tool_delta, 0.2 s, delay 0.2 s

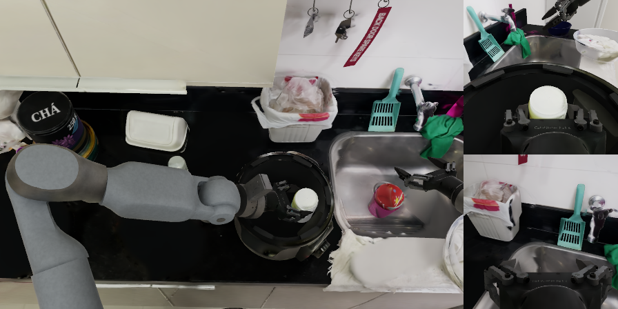R 503 904 489, -27 56 78, 95 1 32, 102. L 213 943 389, 79 57 23, 29 -1 -96, 65. Camera 1308, 1 87 49, 100 -2 0

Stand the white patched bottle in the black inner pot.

L490499507500500500479
